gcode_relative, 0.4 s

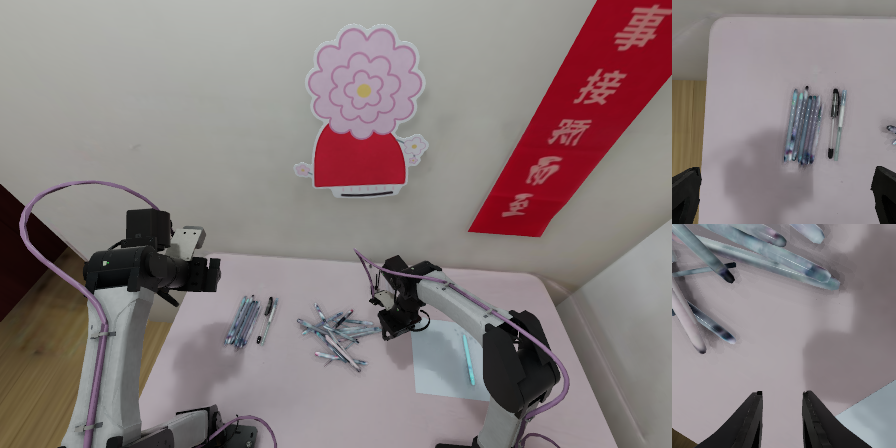R 263 -104 88, -22 18 -96, 51 -81 -27, 20. L 276 361 312, 48 3 -88, 4 -100 -1, 90. Camera -45 42 896, 65 3 -76, 7 -100 3

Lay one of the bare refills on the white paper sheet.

T1 G91 G1 X-0.3 Y39.5 Z-5.7 A2.7 B0.1 C4.4 S20.8
